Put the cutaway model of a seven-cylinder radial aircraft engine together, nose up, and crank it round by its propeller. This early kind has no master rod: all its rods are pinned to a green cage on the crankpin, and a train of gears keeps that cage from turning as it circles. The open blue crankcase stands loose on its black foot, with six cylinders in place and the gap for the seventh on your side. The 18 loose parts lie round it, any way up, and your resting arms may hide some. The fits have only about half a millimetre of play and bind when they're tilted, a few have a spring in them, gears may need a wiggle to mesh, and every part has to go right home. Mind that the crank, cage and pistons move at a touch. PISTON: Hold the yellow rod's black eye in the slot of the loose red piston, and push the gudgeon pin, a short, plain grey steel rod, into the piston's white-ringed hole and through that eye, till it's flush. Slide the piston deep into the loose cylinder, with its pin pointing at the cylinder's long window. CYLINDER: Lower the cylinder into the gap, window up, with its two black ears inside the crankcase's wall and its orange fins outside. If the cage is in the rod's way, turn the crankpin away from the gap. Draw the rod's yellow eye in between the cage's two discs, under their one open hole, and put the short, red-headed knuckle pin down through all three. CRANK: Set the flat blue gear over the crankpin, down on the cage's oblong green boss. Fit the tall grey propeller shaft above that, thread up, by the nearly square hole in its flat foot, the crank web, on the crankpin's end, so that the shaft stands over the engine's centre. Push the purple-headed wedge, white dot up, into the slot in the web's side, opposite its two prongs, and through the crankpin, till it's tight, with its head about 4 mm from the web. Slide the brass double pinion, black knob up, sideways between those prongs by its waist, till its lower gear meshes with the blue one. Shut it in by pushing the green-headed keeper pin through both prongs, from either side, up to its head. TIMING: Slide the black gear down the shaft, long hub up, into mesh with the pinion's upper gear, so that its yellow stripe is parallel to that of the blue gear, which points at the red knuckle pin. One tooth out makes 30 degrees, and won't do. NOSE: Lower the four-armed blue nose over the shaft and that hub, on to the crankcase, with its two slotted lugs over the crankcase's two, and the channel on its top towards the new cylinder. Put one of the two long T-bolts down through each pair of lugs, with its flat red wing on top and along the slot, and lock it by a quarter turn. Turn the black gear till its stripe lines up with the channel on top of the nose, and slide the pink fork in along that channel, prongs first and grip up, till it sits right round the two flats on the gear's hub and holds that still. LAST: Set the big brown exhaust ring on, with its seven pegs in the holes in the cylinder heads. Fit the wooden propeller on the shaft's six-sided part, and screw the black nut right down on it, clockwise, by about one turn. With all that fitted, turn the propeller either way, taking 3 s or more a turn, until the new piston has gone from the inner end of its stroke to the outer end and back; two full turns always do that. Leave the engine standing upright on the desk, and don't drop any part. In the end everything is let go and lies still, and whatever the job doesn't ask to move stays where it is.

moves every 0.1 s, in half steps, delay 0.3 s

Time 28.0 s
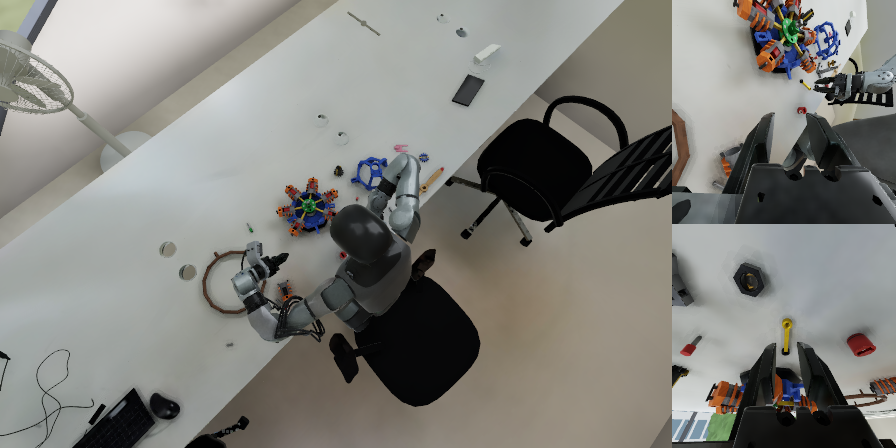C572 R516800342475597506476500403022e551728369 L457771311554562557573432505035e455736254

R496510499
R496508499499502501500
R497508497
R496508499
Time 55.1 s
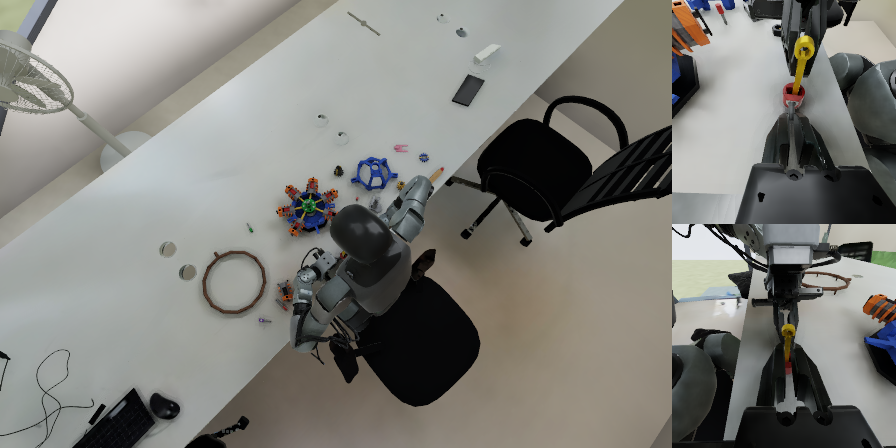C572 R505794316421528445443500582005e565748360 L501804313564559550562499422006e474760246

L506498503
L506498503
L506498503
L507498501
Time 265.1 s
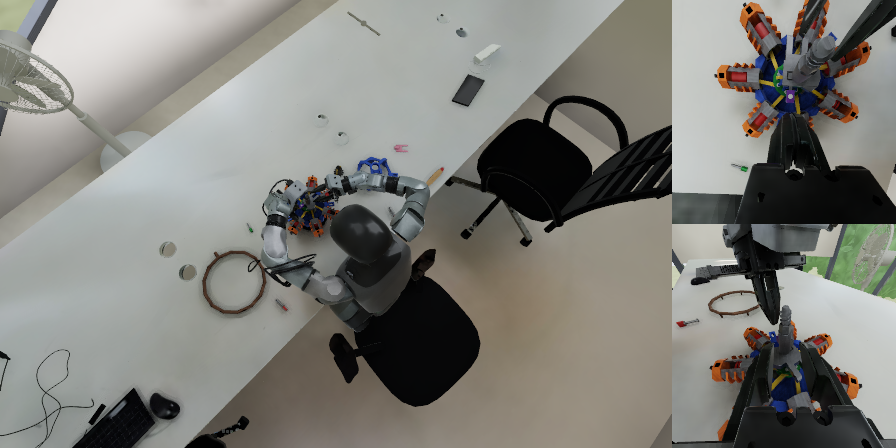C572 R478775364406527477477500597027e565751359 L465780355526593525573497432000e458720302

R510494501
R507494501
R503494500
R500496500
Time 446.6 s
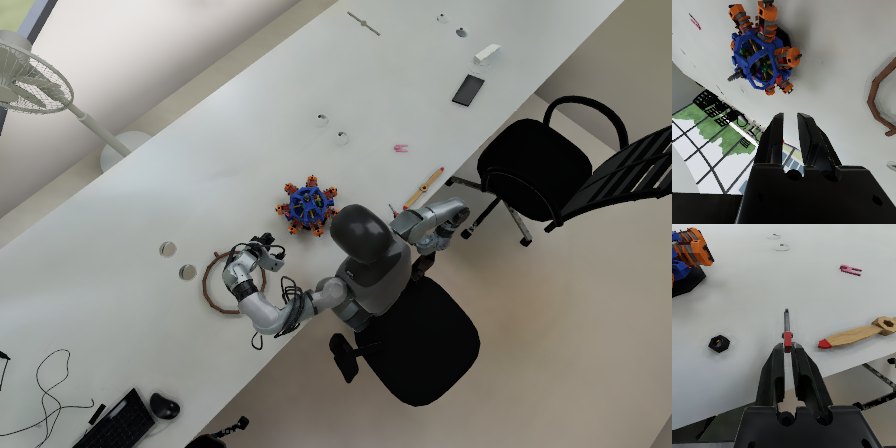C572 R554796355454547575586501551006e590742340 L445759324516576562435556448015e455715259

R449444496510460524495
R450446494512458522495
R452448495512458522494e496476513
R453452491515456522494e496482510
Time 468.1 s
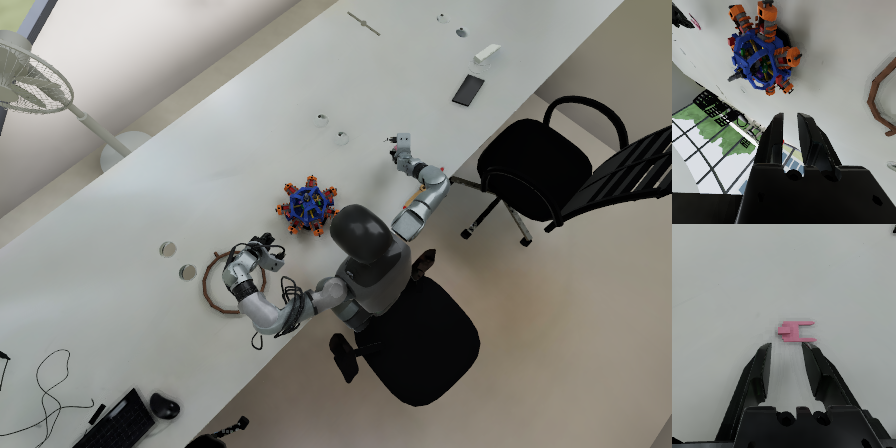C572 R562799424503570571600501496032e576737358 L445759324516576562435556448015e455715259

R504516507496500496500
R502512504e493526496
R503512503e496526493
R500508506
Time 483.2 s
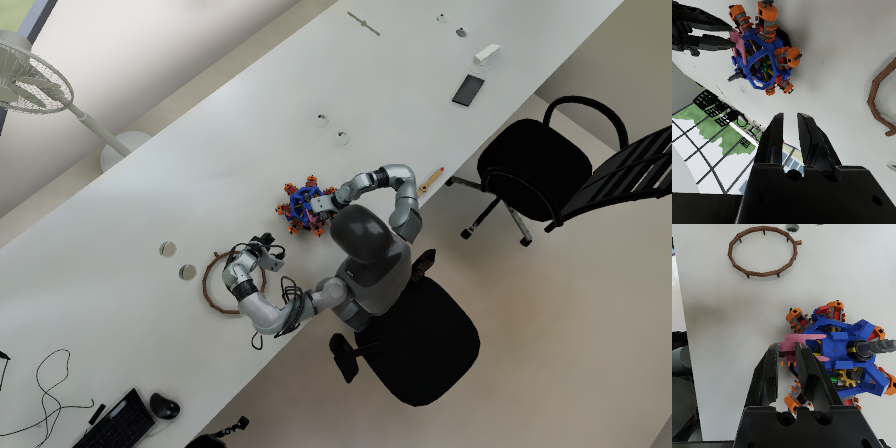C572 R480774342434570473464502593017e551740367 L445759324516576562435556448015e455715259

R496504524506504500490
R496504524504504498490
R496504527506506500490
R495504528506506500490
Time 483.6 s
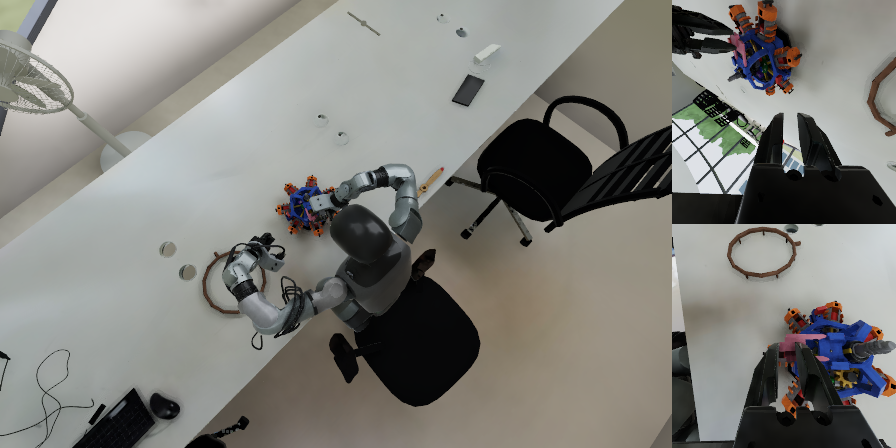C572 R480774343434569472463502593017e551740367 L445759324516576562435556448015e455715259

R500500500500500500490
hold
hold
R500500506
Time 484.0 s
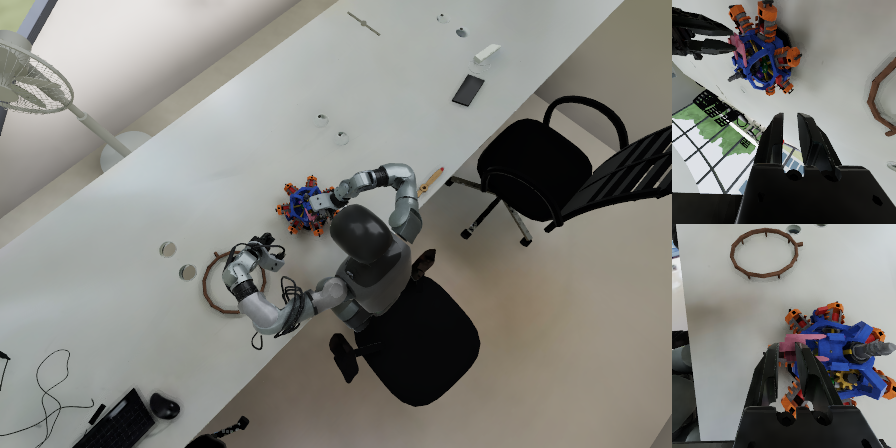C572 R479773343434569470461503592017e551740367 L445759324516576562435556448015e455715259

R499500507
R502502504506504500490
R503504503506506500490
R504504501508508500490
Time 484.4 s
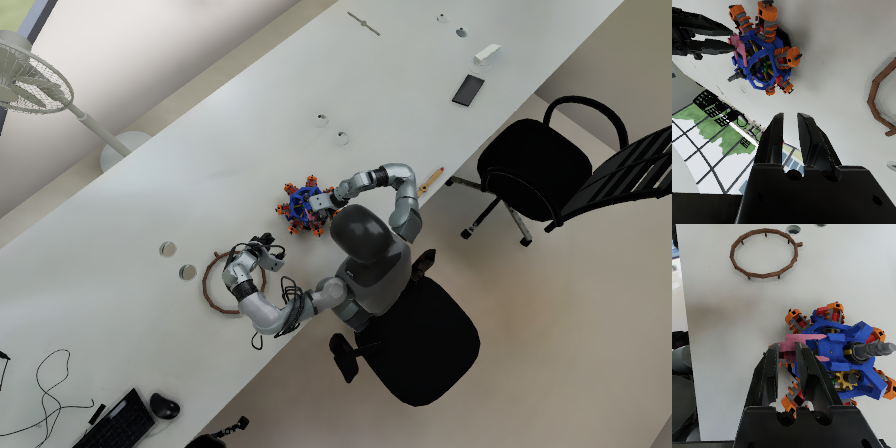C572 R479773343434569470462503592017e551740367 L445759324516576562435556448015e455715259

R506504500507508498490
R506502500506506500490
R504502496
R503500494
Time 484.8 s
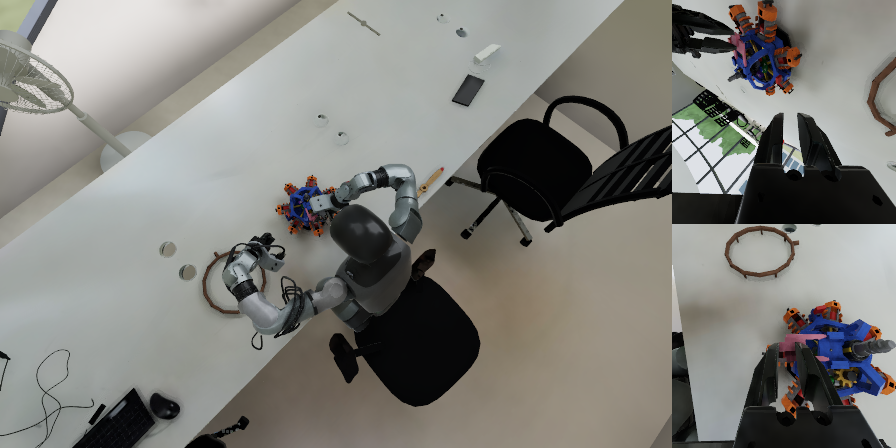C572 R480774344433570477466499594017e551740367 L445759324516576562435556448015e455715259

R501500496
R501500496
R501500496
hold
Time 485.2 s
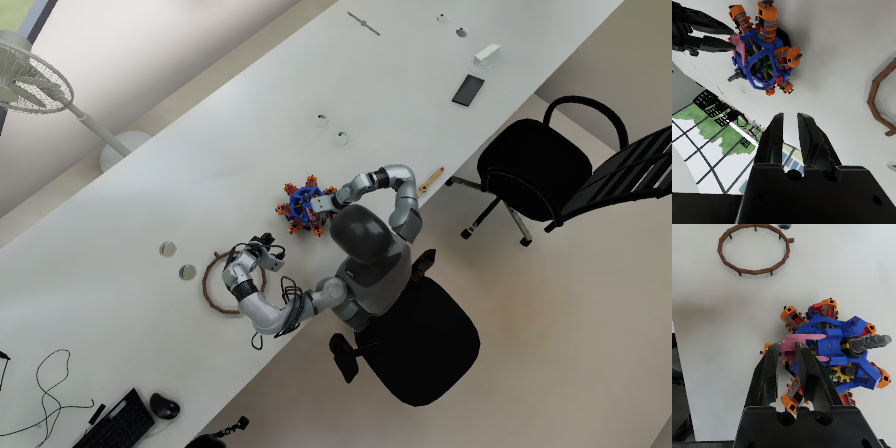C572 R480774344432570478468498595017e551741367 L445759324516576562435556448015e455715259

hold
R503500494499498499490
R503500491497496497490
R503500489
R503500491
R501500493
R501500496
hold
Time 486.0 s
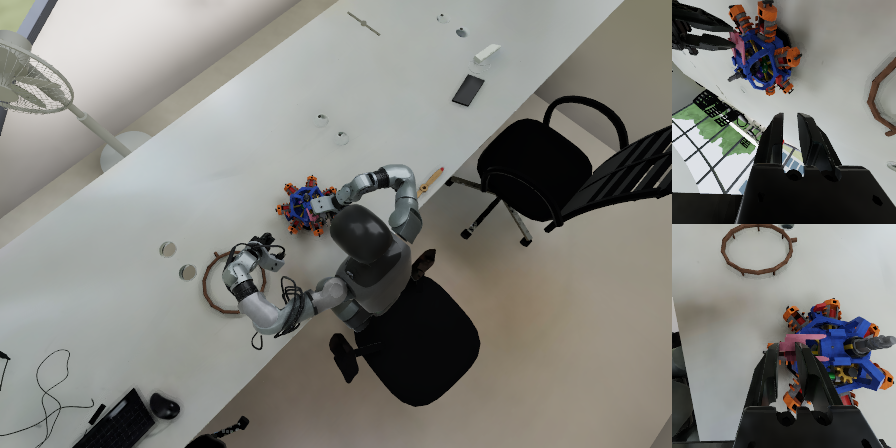C572 R480774343433571477467499594017e551741367 L445759324516576562435556448015e455715259

hold
R500500500
R499500504497498500490
R497500506
R495502511
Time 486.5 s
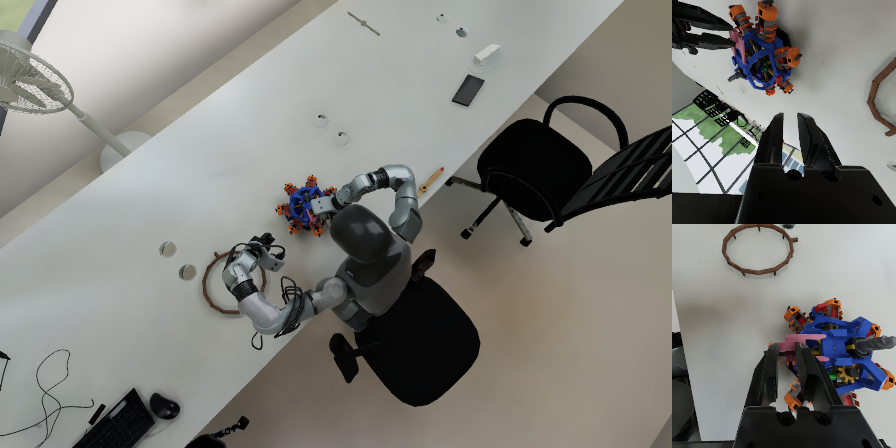C572 R480774342433571477466499594017e551741367 L445759324516576562435556448015e455715259

R495502514
R495502514
R495502517
R495502520
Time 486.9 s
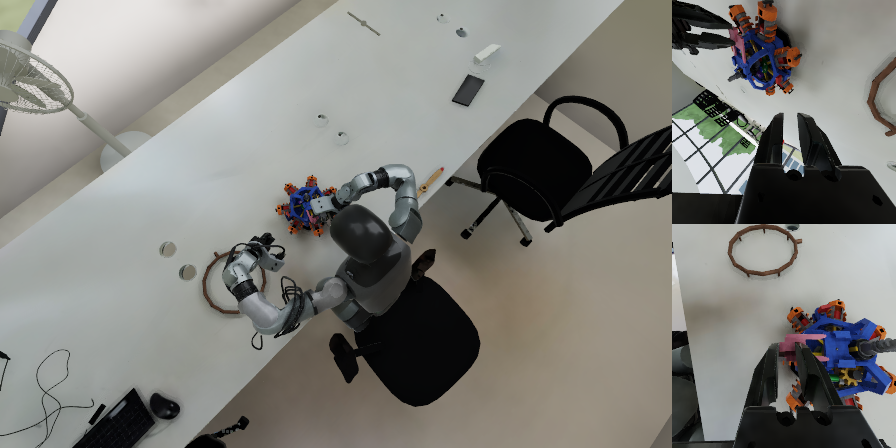C572 R480774342434570473464502593017e551741367 L445759324516576562435556448015e455715259

R495502523
R495502523
R495502523506504500490
R495504523506504500490
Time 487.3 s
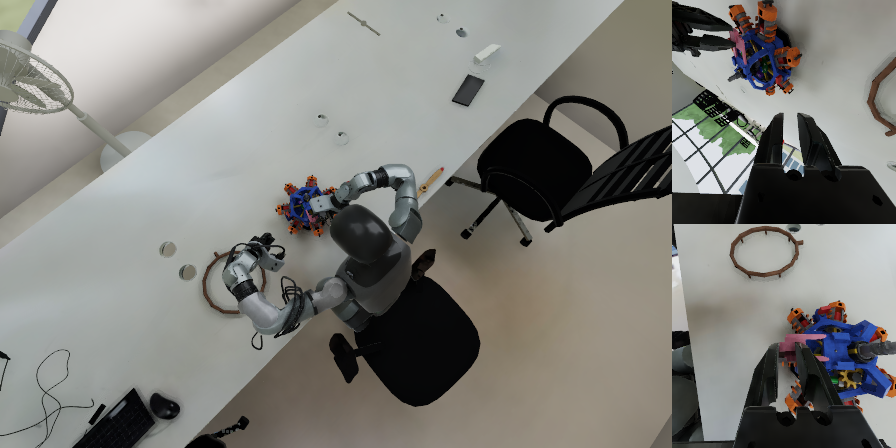C572 R480774342434570471463503593017e550740367 L445759324516576562435556448015e455715259

R496504524506504500490
R495504526503506500490
R495502526504506498490
R495502528506506500490
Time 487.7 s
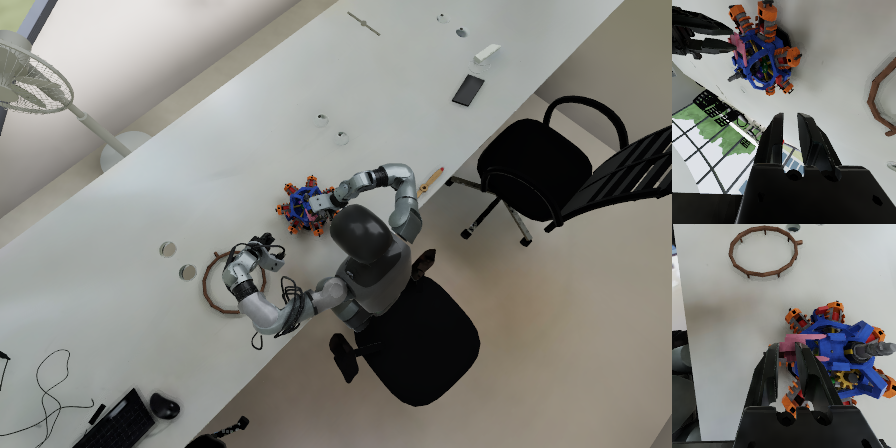C572 R479774343434570471462503592017e550740367 L445759324516576562435556448015e455715259

R500500500500500500490
hold
hold
R499500507
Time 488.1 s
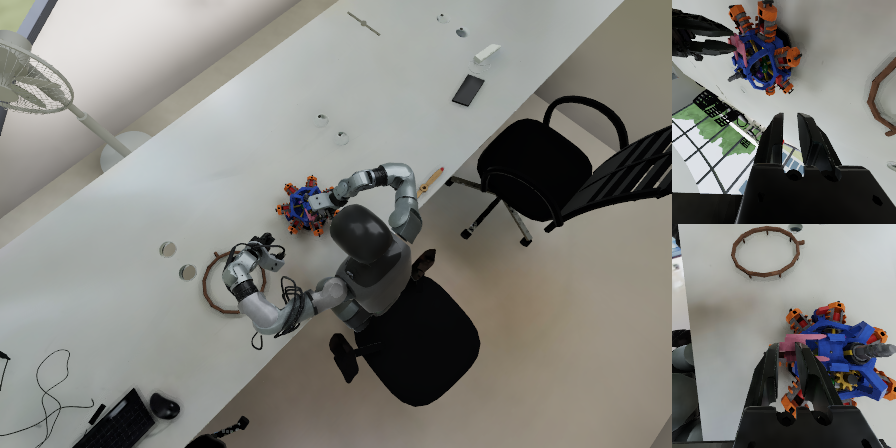C572 R479773343435570469461505592017e550739367 L445759324516576562435556448015e455715259

R499500507
R500502506
R500502506504506501490
R503502506507508501490
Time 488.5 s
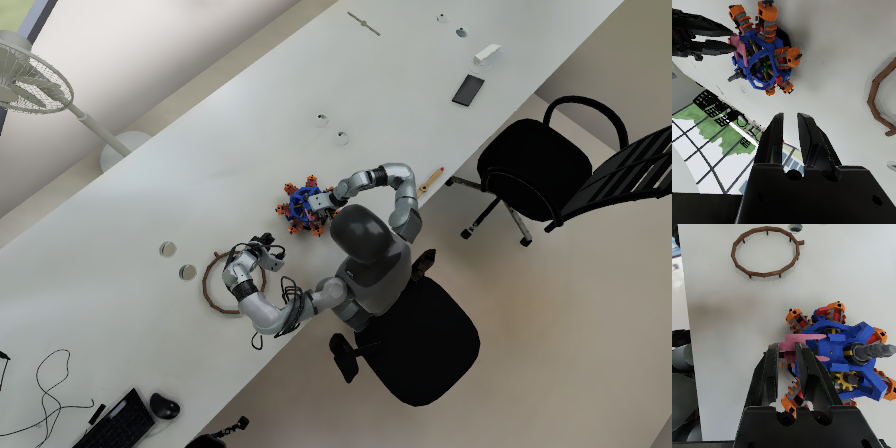C572 R479773343435570469461504592017e550740367 L445759324516576562435556448015e455715259

R504502504507508501490
R506504503506508500490
R504502501506506500490
R503502497
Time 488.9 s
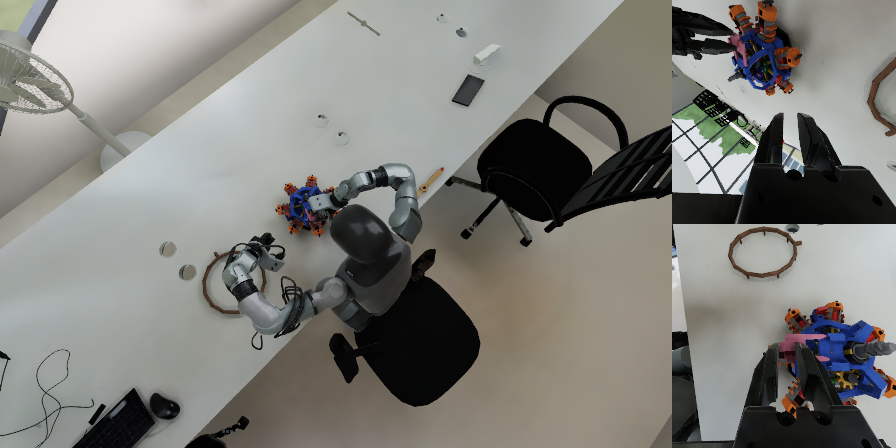C572 R480774343434570473464502593017e550740367 L445759324516576562435556448015e455715259

R501502493
R501500493
R501500493
R503500494
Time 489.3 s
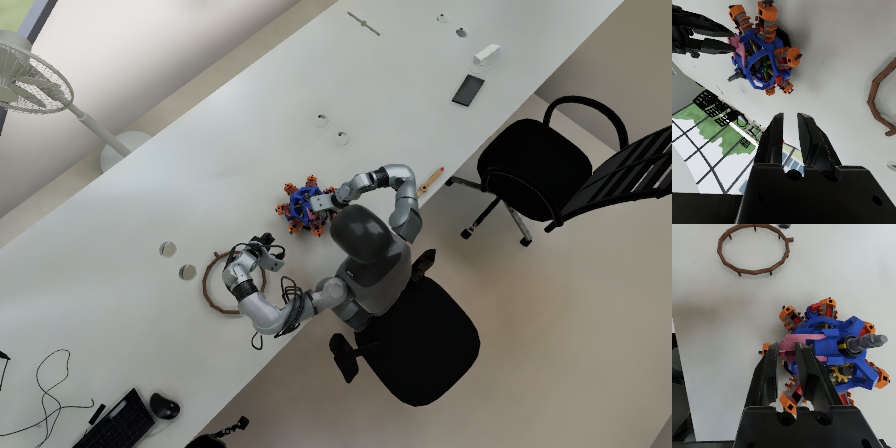C572 R480774345433570478467499595017e551740367 L445759324516576562435556448015e455715259

R501500496
R501500496
hold
hold
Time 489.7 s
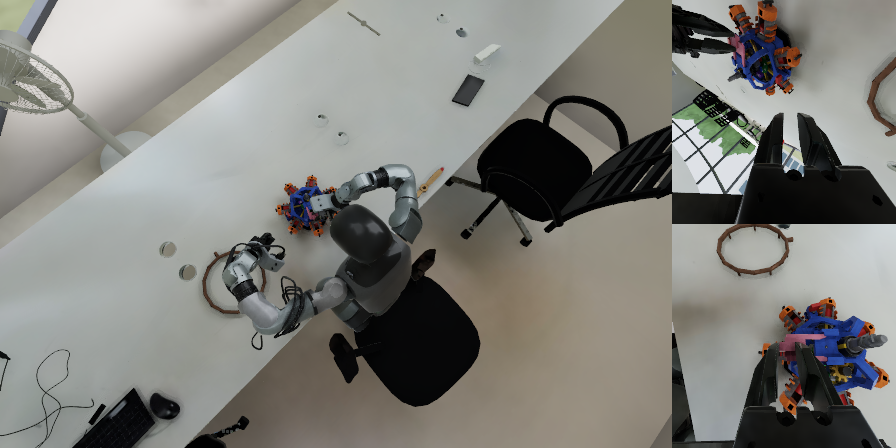C572 R480774344433571478467499594017e551740367 L445759324516576562435556448015e455715259

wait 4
R499500501
R499500504
R497500506
R496500510
R496500510
R496500513
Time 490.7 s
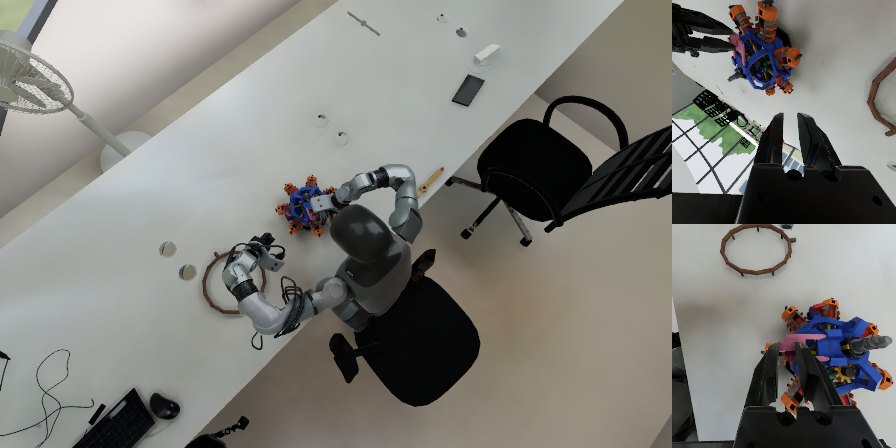C572 R480774344433570476466500594017e551740367 L445759324516576562435556448015e455715259

R496500513501500501490
R495500514
R495500514
R493500516
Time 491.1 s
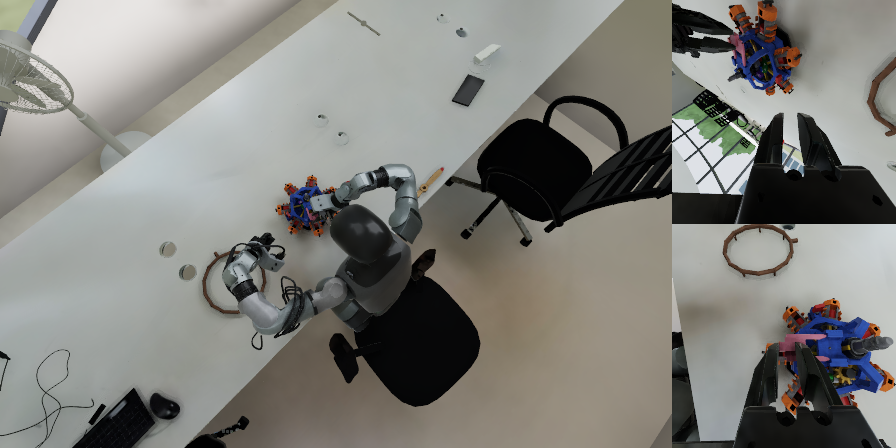C572 R480774344434570474465501594017e551740367 L445759324516576562435556448015e455715259

R495500517
R493500519
R493500519
R493502521
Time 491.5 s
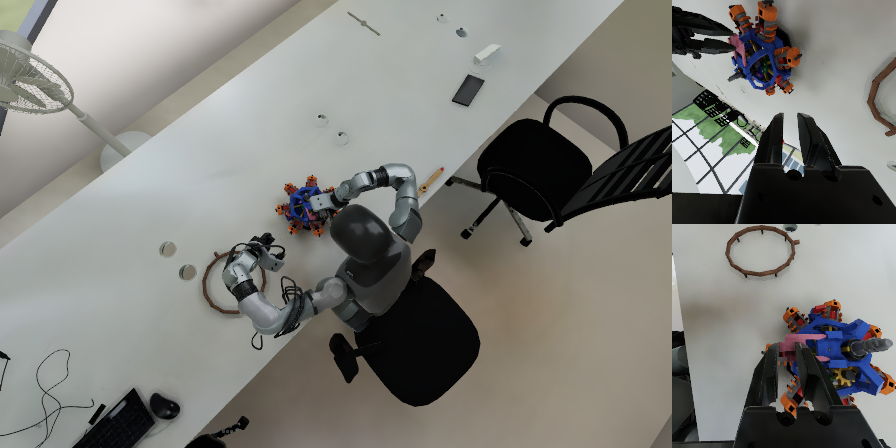C572 R480774344434570473463502593017e551740367 L445759324516576562435556448015e455715259

R500500500500500500490
hold
hold
R497500506
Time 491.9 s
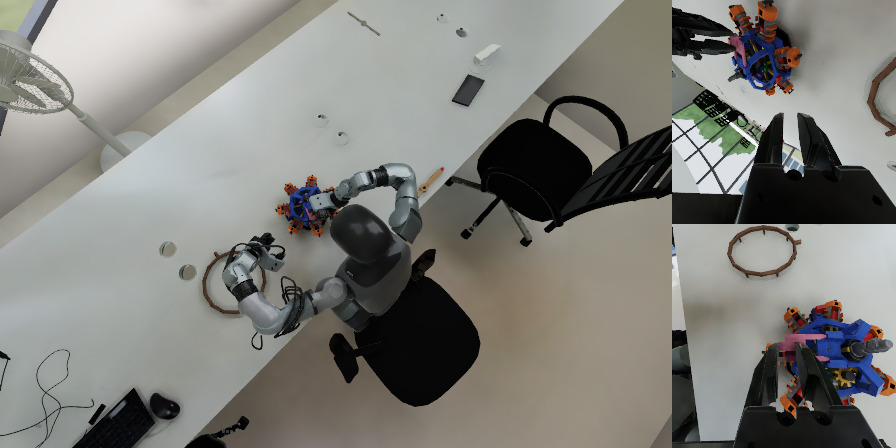C572 R480774344434570471462503593017e551740367 L445759324516576562435556448015e455715259

R497500506
R497500506504506501490
R497500506507508501490
R499500504507510501490
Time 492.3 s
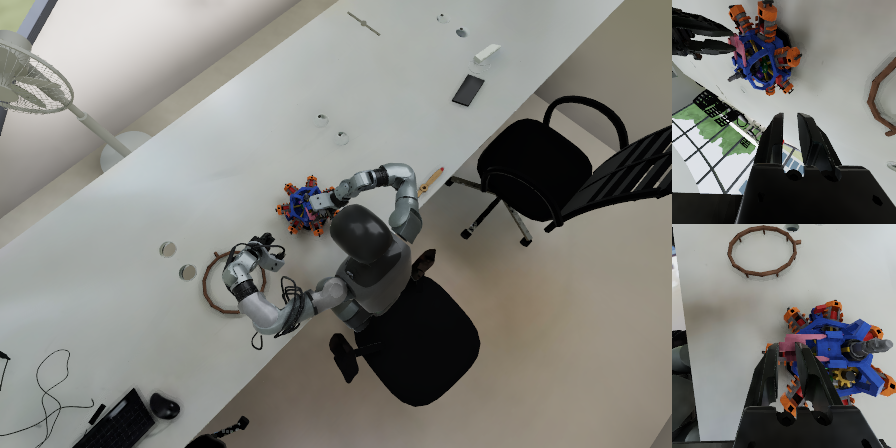C572 R480774344434570471463503593017e551740367 L445759324516576562435556448015e455715259

R500500506504506501490
hold
hold
R499498504
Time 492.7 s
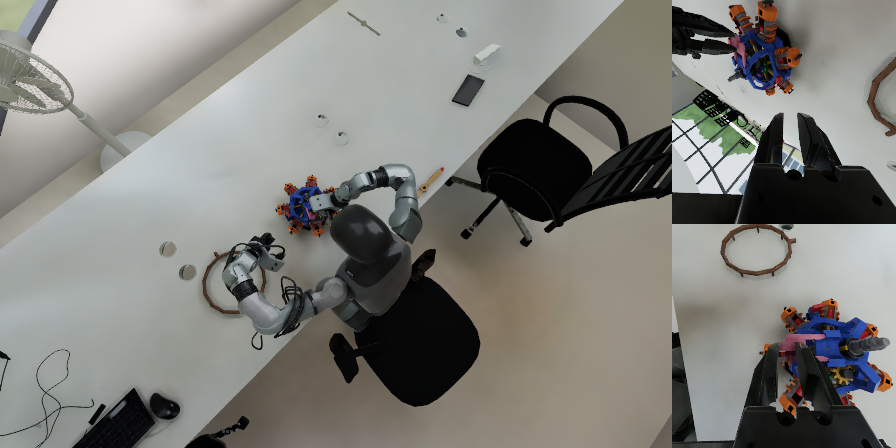C572 R480774344433570476467500594017e551740367 L445759324516576562435556448015e455715259

hold
R500496503
R499496504
R499496504
R496496507
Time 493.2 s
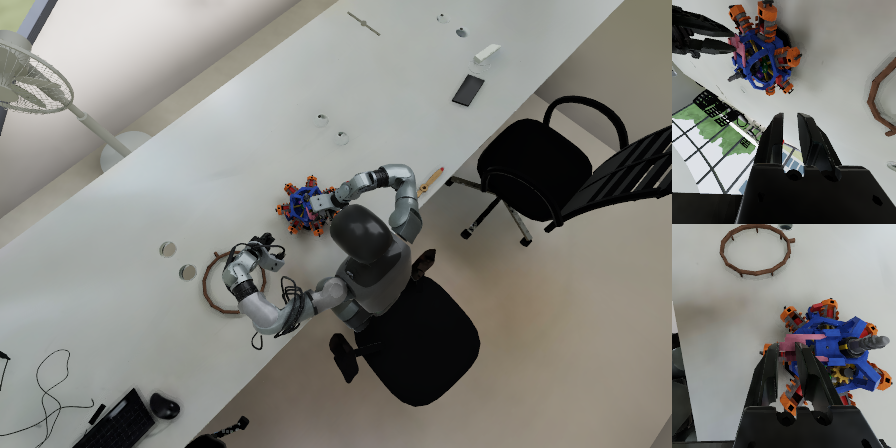C572 R480774344433570476466500594017e551740367 L445759324516576562435556448015e455715259

R496496507
R495496509
R493496510
R493496510
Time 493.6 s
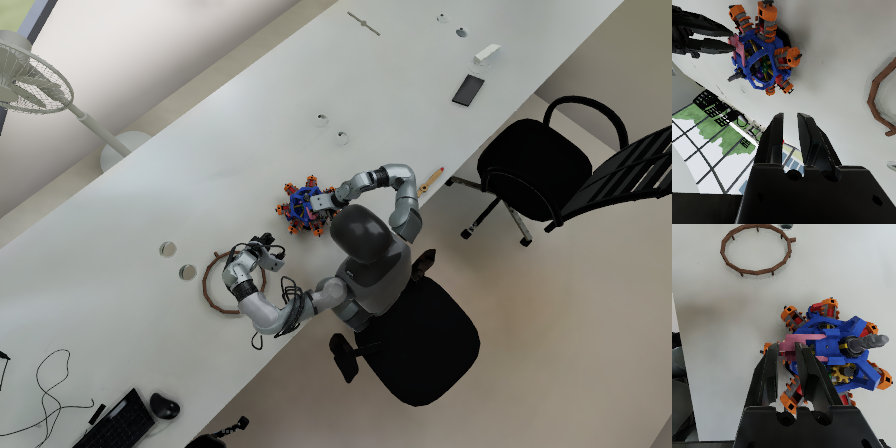C572 R480774345433570475466501594017e551740367 L445759324516576562435556448015e455715259

R493496510
R493496510
R495496511
R493496513
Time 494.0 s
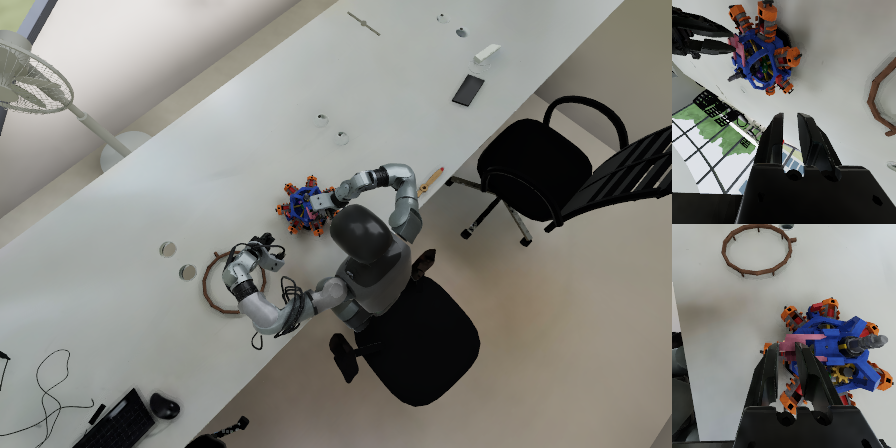C572 R480774345434570475466501594017e551740367 L445759324516576562435556448015e455715259

R493496513
R492496514
R492498514
R493498516
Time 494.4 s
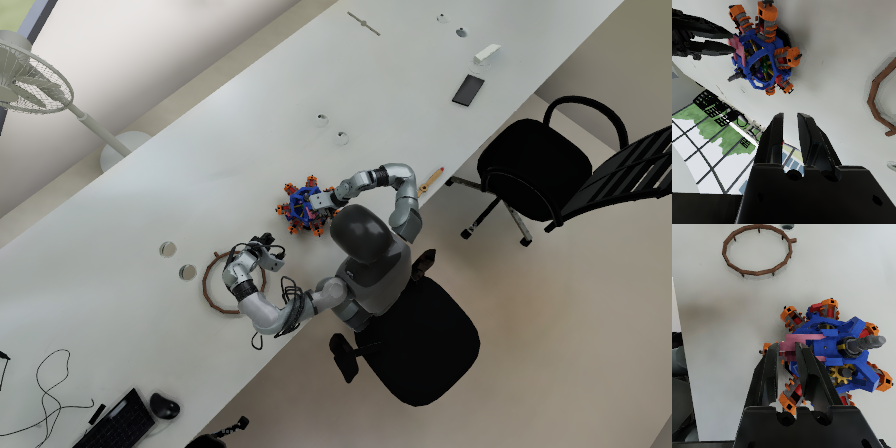C572 R480774345434570474465502594017e551740367 L445759324516576562435556448015e455715259

R493496516
R495496514
R492498514
R492498514
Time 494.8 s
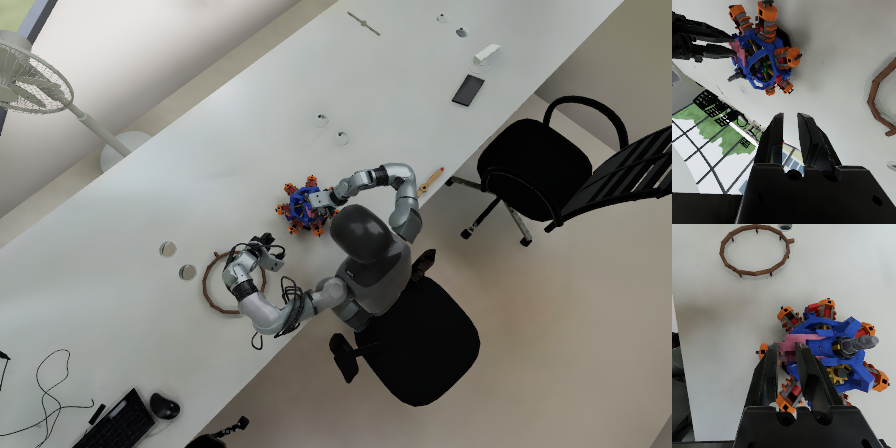C572 R479774347433570474465501594017e551739367 L445759324516576562435556448015e455715259

R493498516
R493498513
R495498514
R495498514
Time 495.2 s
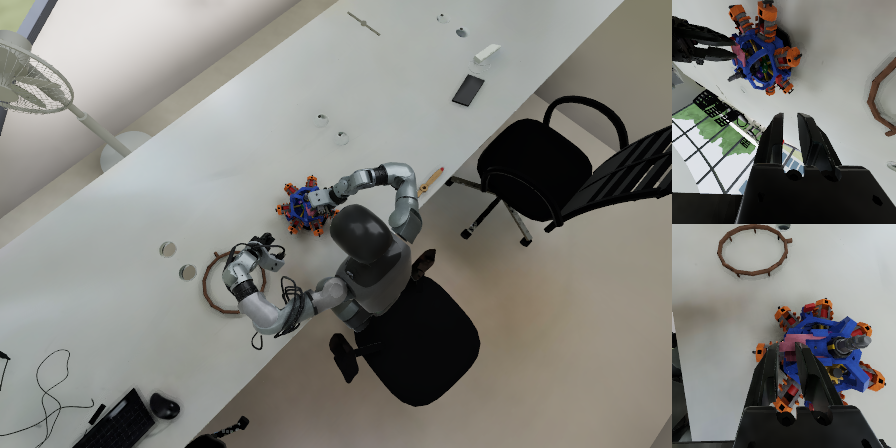C572 R478774348433570475466501594017e551739367 L445759324516576562435556448015e455715259

R495498514
R493498513
R495498514
R495498514
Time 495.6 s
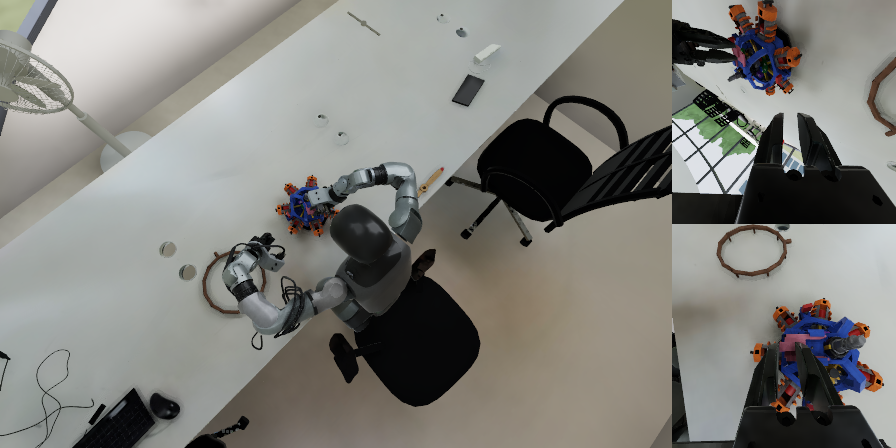C572 R478774349433570474465501594017e551739367 L445759324516576562435556448015e455715259

R493498513
R493498513
R493498513
R495498511
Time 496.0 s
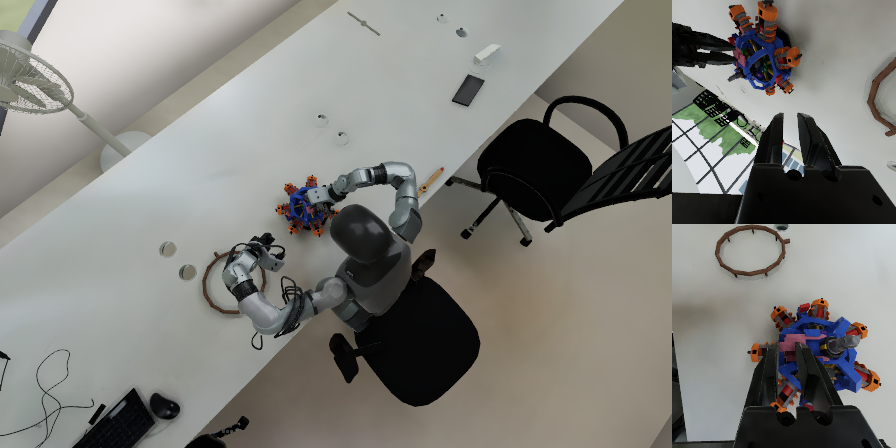C572 R478774350433570474466501594017e551739367 L445759324516576562435556448015e455715259

R495498514
R493498516
R493498516
R493498519506504503490
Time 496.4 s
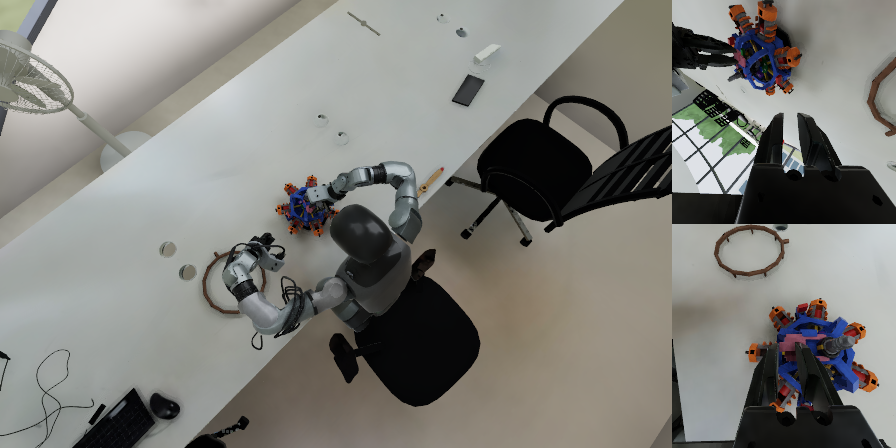C572 R477774351433570474465502594017e550738368 L445759324516576562435556448015e455715259

R500500500500500500490
hold
hold
hold
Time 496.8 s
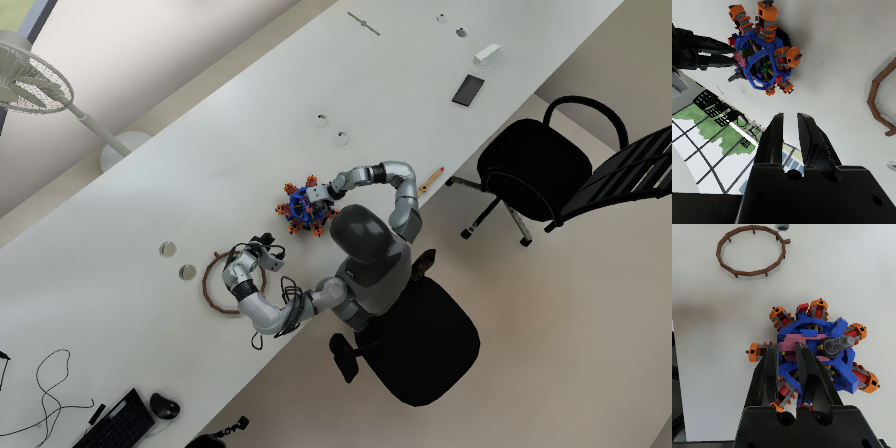C572 R477774351434570473464502593017e550738368 L445759324516576562435556448015e455715259

R499500504503502500490
R499500504504504501490
R499500504506506503490
R499498501504504501490
R497498503
R499498504
R497498506
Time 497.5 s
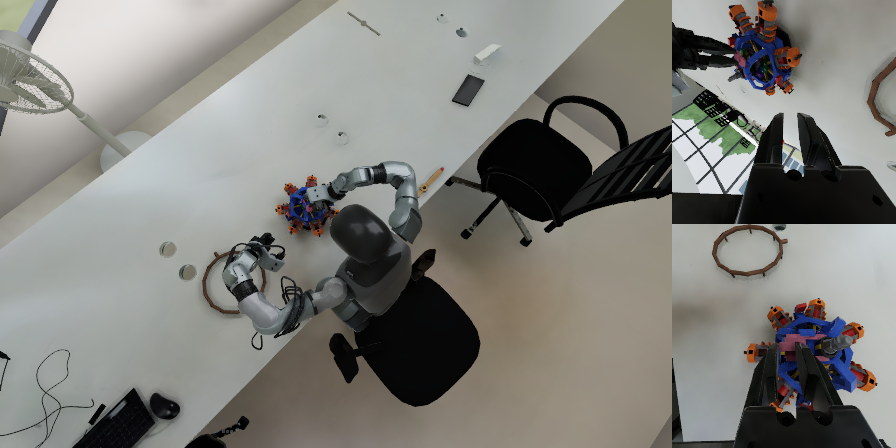C572 R477774352433570476467500594017e550738368 L445759324516576562435556448015e455715259

R499498504
R497498506
R496498507
R496498510
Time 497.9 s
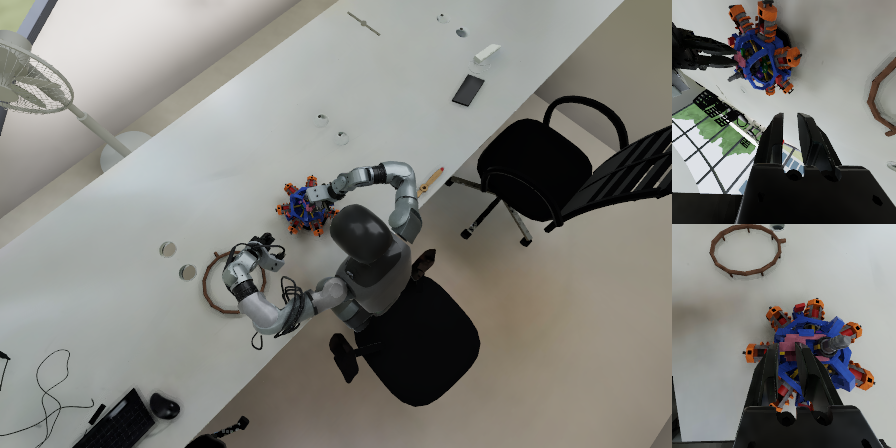C572 R477774352433570476467501594017e550738368 L445759324516576562435556448015e455715259

R495498511
R495498511
R495498511
R496498510
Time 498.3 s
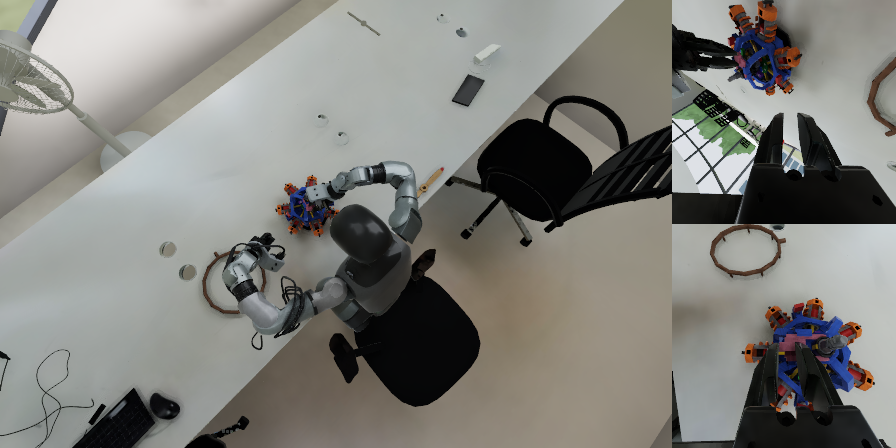C572 R477774353433570475466501594017e550738368 L445759324516576562435556448015e455715259

R496496510
R496496510
R496498510
R496498507
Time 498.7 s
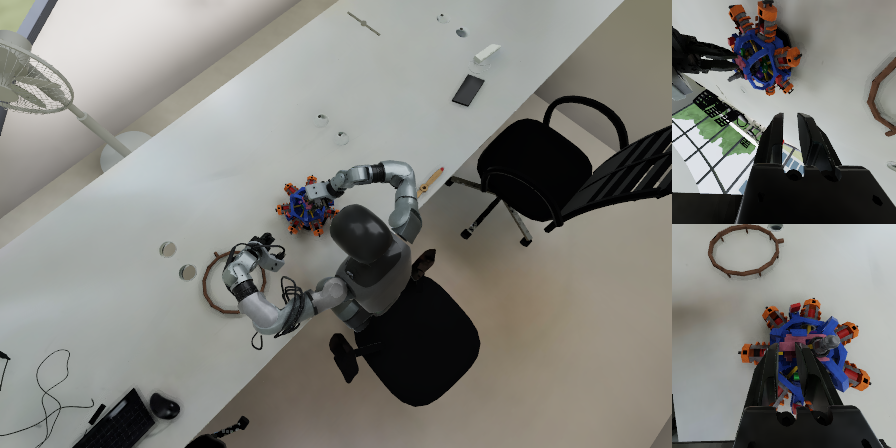C572 R476774354433570475466501594017e550738368 L445759324516576562435556448015e455715259

R496498507
R497498506
R497498506
R497498506
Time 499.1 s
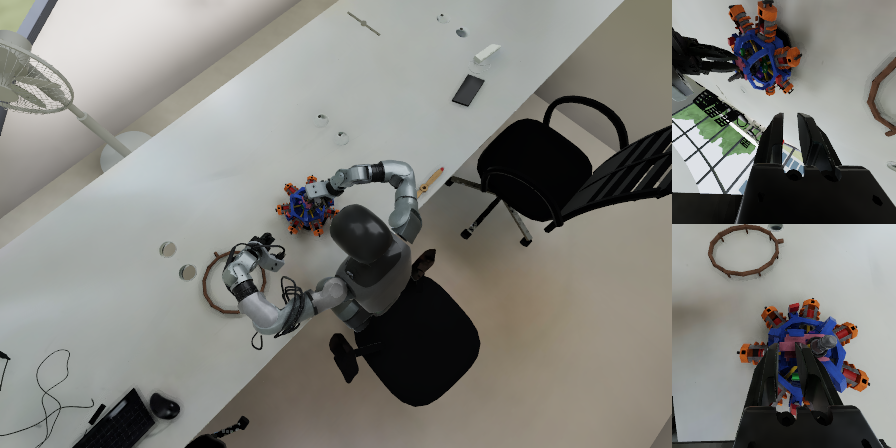C572 R476774355433570475466502594017e550738368 L445759324516576562435556448015e455715259

R497498506
R497498506
R497498506
R499496504503502503514
R500494503503502503505
R500494503503502503506
R501494499
R500494500
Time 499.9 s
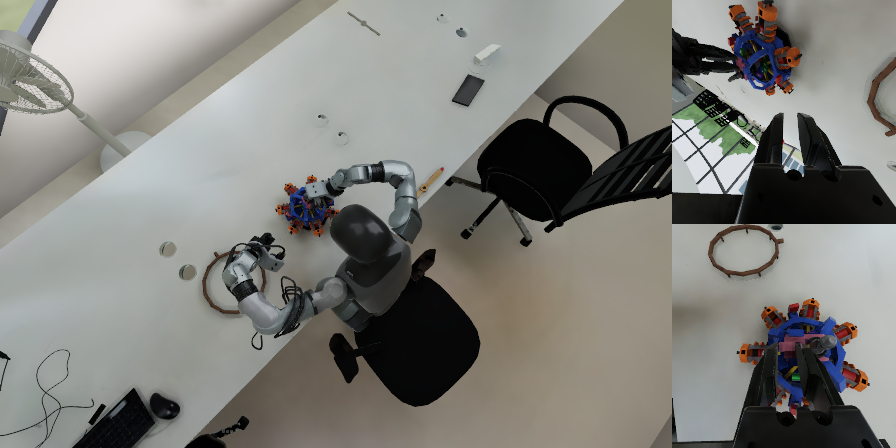C572 R476774355433570476467500594024e550738368 L445759324516576562435556448015e455715259

R500496500
R500496500
R514482505
R527470512497500500500
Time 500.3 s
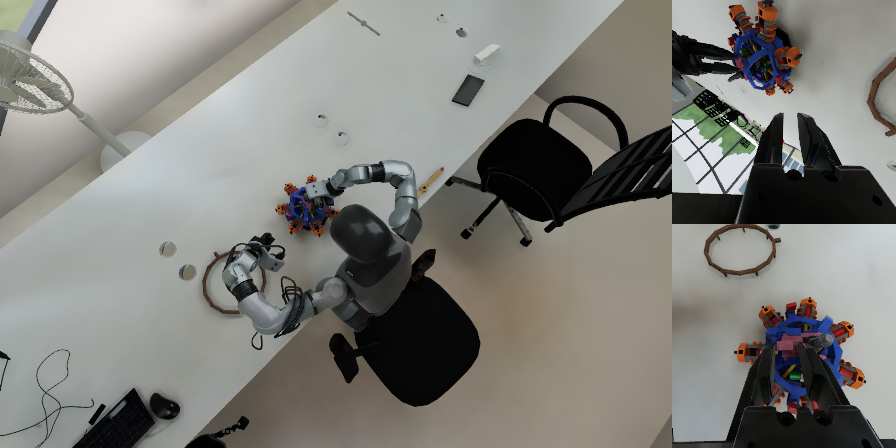C572 R476774355433570477467500594024e551737368 L445759324516576562435556448015e455715259

R521472509
R507484496
R498494484496494502500
R497496489
R498496490
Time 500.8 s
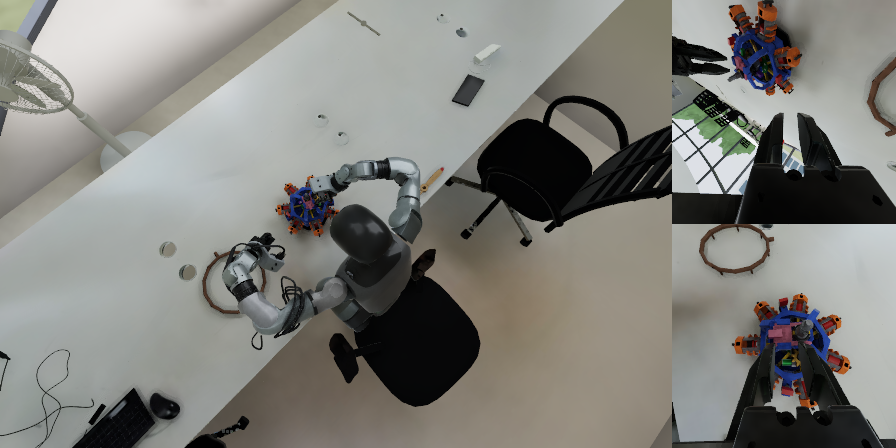C572 R480770359433571479469499595024e554735368 L445759324516576562435556448015e455715259

R497496492
R497496492
R498498496
R497498497
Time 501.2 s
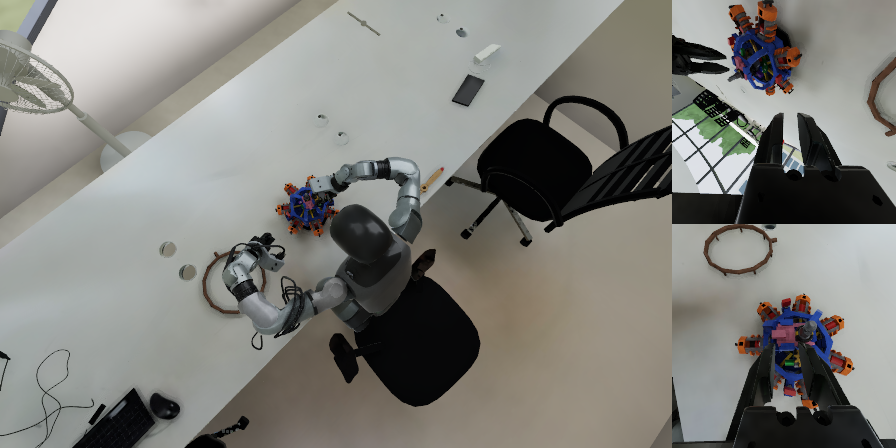C572 R480770358433571477468500595024e554735368 L445759324516576562435556448015e455715259

hold
hold
hold
hold
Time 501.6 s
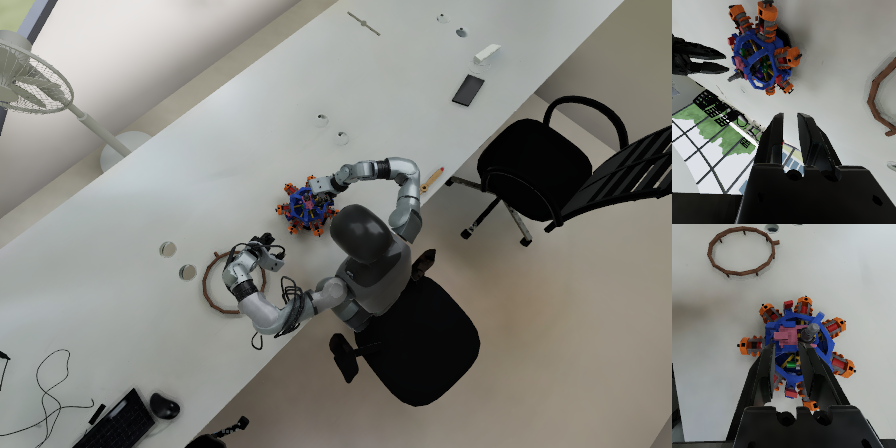C572 R479770357433570476467500594024e554735368 L445759324516576562435556448015e455715259

R513500518496506499500 L491522489495500509500
R528500535489510497500 L484544479488500516500
R541500553484516496500 L475562471482502524500
R544500558483516498500 L472570468478502526500
R554500571477520498500 L465582464475502532500
R563500582474524498500 L461594457471502536500
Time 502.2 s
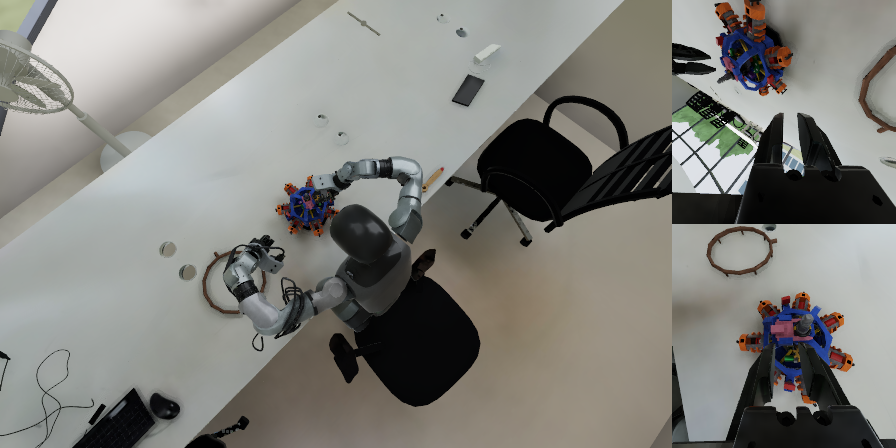C572 R483770362433570476471505596024e557733368 L442765322510581558432548445015e455716259

R572498596473528496500 L459594456471502539500
R575498602472530498500 L459590459473504537500
R570500595474528498500 L467570468479504530507
R564502583479524496500 L474554475484504523507
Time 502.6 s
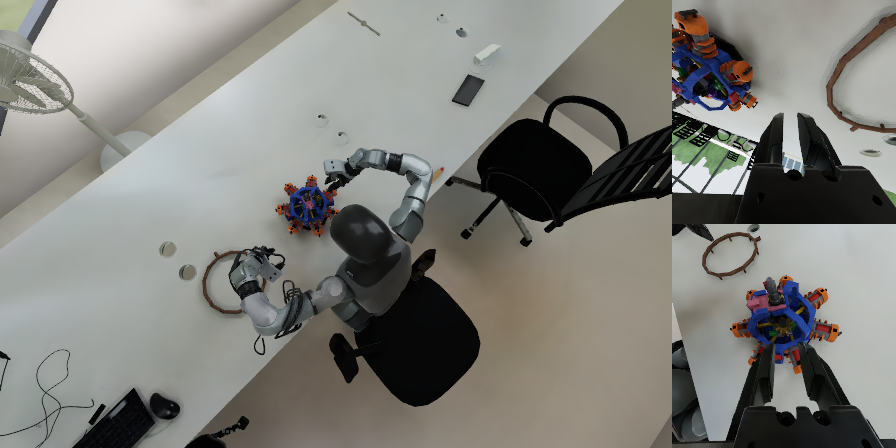C572 R494771375431568475484520597024e563731366 L436780315495589544425526439015e454718259

R560506571481520493500 L475548477485502522509
R552504564484520493500e485510505 L475554474484502523505
R536506540489514495500 L481536482488502516500
R522504521496508496500 L488516492495502509500
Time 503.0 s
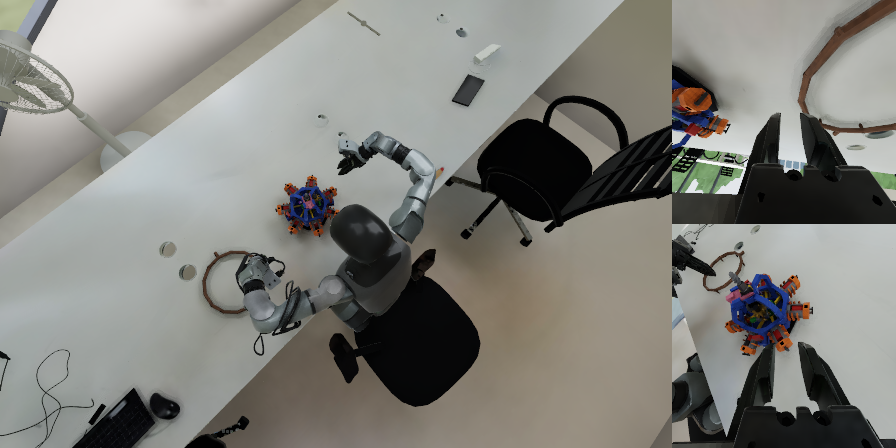C572 R503770389428565475497534594024e564731366 L432791310483592534421508439023e453720261

R514504508 L494502494e500508494
R509504503 L498502496e501508493
R507504501 L496498499
R506504503 L494494503
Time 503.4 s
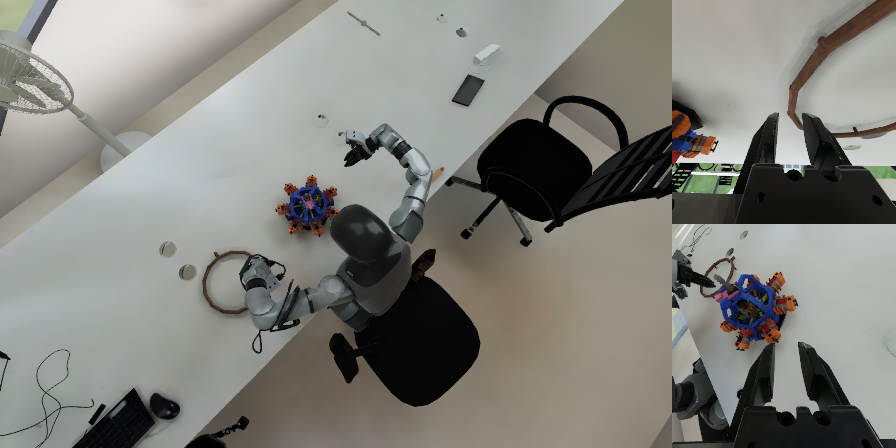C572 R507770394428565476503538593024e563732367 L431796308478593530420501440025e452722263

R504504501 L497498497
R504502501 L498502496
L500502497
hold
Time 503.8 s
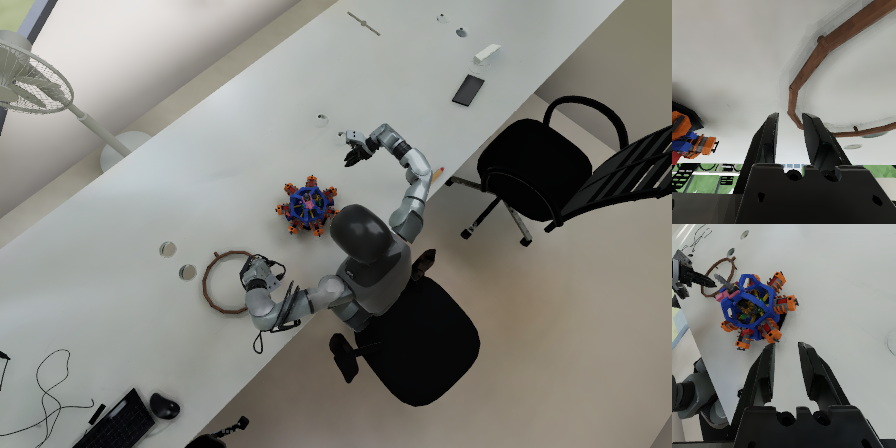C572 R508770394428565476503538592024e563732367 L430795308477593530420500440025e452722262

hold
hold
hold
L496514502499498501500
